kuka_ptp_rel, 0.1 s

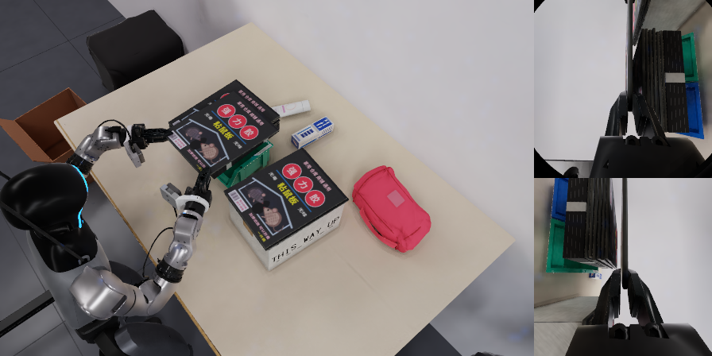R joints -34 0 6 -16 -70 -20 40, 347 40 183, 72 69 -2, 2 0 100, 7. L joints -17 37 27 -7 33 -39 -31, 326 199 184, 87 -50 -2, -2 1 -100, 7. Camera 90 -581 1151, 32 45 -84, 82 -58 0

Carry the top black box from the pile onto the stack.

R: PTP_REL {A1 -0.96, A2 1.59, A3 1.53, A4 2.81, A5 -1.85, A6 0.98, A7 -1.84}
R: GRIP(0.0)
L: PTP_REL {A1 -0.20, A2 1.65, A3 0.78, A4 4.94, A5 0.39, A6 -3.46, A7 2.07}
L: GRIP(0.0)
